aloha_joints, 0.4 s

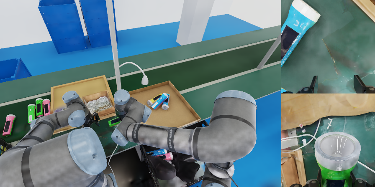R joints -31 -105 -106 -48 80 133, 463 111 149, 25 8 -96, -94 -23 -26, 42. L joints -67 -89 -126 -62 80 -35, 422 289 101, -4 -21 -98, 85 -52 8, 60. Camera -98 24 962, 70 -4 -72, -4 -100 1
[-1.166, -1.552, -2.195, -1.089, 1.392, -0.607, 0.69, -0.546, -1.824, -1.848, -0.831, 1.400, 2.329, 0.48]

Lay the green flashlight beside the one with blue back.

[-1.240, -1.427, -2.281, -0.922, 1.200, -1.168, 0.69, -0.546, -1.824, -1.848, -0.831, 1.400, 2.329, 0.01]
